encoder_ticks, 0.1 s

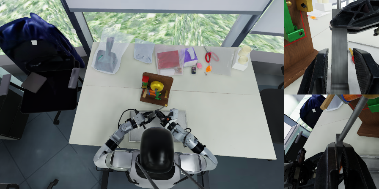R joints -15 -43 28 -42 87 11 -21, 266 -14 150, 72 67 -19, 39 -61 -69, 6. L joints -8 43 -22 -26 -31 6 -23, 253 9 124, 49 -87 -7, -87 -49 -5, 28. Camera -33 51 1038, 41 2 -91, 4 -100 -1
1877,1554,2372,1572,3035,2173,1806,6,1956,2534,1803,1751,1693,2122,1786,28

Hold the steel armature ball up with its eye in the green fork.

1877,1554,2372,1572,3035,2173,1806,0,1987,2556,1822,1738,1685,2107,1779,29
